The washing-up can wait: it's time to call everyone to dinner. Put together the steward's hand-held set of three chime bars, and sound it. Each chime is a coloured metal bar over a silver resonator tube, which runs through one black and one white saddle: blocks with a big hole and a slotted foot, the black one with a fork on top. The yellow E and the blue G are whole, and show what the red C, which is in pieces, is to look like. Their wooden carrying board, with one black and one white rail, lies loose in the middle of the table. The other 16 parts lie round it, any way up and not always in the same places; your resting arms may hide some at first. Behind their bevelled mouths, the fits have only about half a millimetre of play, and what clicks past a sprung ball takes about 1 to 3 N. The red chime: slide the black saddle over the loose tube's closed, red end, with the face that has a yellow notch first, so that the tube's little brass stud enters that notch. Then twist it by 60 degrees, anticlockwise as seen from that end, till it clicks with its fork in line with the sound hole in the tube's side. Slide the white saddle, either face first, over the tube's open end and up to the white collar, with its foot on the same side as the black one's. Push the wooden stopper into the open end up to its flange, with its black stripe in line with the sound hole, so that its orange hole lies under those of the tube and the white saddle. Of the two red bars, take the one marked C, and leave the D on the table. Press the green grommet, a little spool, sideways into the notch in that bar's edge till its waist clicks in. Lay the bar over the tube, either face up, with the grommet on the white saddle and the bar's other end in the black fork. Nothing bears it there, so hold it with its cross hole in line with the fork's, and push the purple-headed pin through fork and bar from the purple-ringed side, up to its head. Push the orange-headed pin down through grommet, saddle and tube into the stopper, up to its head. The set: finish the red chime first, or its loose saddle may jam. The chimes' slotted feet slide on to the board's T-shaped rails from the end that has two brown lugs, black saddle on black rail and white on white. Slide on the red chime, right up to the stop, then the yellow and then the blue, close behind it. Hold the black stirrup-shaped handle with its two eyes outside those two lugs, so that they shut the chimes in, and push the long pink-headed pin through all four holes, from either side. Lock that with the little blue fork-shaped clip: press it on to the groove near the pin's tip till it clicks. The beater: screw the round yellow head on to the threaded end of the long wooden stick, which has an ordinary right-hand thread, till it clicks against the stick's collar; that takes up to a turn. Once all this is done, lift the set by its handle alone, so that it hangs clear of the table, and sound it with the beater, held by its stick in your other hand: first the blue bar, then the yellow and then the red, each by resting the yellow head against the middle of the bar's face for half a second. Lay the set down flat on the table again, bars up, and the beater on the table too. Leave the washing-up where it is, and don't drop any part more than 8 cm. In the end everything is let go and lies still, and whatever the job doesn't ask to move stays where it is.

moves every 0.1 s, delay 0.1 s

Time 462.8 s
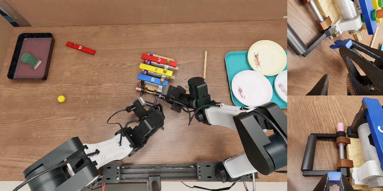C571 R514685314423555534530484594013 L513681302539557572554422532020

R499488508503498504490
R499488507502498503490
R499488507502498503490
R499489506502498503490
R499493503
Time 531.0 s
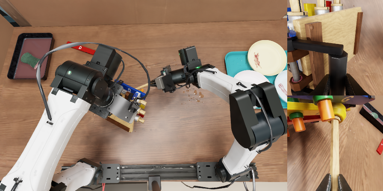C571 R502669322410543496471446579009 L472639292507599509453511412017

R505513504500503494492
R504511504501503495492
R504509504501502496492
R503507502500502497492
R501501502 L500501498499500500484
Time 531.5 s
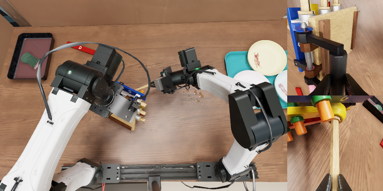C571 R503673322413549499470448579009 L473639292507599509453512412016

R499496502 L499500497499500501484
R499496502 L499500497499500501484
R499496502 L499500497
R499496501 L499500497
R499496501 L499500498
R499497501 L499500498
R500497501 L499500498
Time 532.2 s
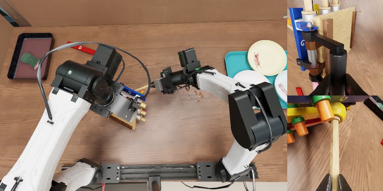C571 R503673322413550499469447579009 L473639293507599510453512412016

R500497501 L498500498
R500498501 L498500498
R500498501 L499500499
R500498501
R500498502
R500498501
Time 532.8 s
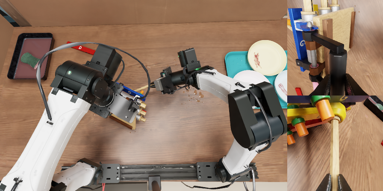C571 R503673322413549499470448580009 L473639292507599509453511412016

R500498501
R500498501
R500498501
R499498501
R499498501
R499498501
R500498501
R500498501
hold
R499498501
R501498503
R504498505
R505497507
R506497507
R507500510
R510508512
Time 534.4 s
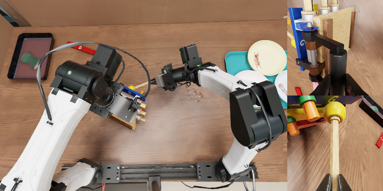C571 R503669325411546499471446579009 L472639292507599509453511412016

R509524508499501496493
R508537503500502494493
R505546496499502493493
R504549491498503492493
R505550486496503491493
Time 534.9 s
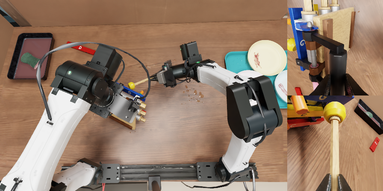C571 R503671329409540497472442577009 L472639292507599509453511412016

R504547483495503490493
R502541482495503490493
R502536483495504490493
R502533484495504490493
R503530485495505490493
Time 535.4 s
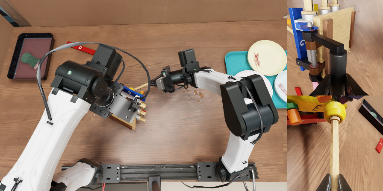C571 R502677325408540497472441576009 L472639292507599509453511412016

R503528486495505490493
R504527486496505489493
R502525486497504489492
R502524487498504490492
R502522488498504490492
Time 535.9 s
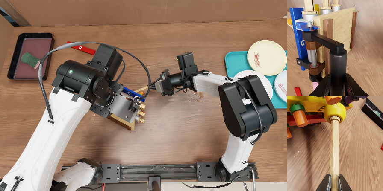C571 R501679323409540496472444578009 L472640292506599508453510412016

R503521487498504491492
R503520488499504491492
R503519489499504491492
R503517490499503491492 L501499500
R504516491499503491492
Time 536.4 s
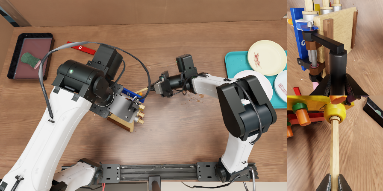C571 R500681322409541496472444578009 L472640292505600508453509412016

R504516491499503491492
R504516491499503491492
R503513493500503492492 L502499500
R502509497501502494492
R502505500501502496492
